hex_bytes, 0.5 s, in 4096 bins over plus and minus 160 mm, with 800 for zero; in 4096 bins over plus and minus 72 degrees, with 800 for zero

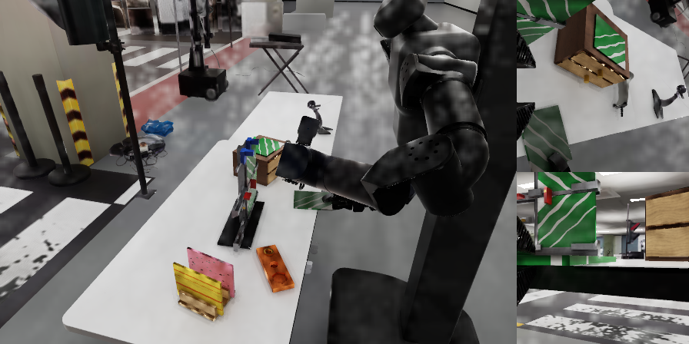R 266 793 1148, -100 0 -7, 0 100 0, 7. L 105 520 946, 6 51 86, 94 26 -21, 31. Camera 797, 0 50 87, 100 0 0

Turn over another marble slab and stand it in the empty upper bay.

7E941193A80C7F57EAFFF8627AF8157727F186FAEC
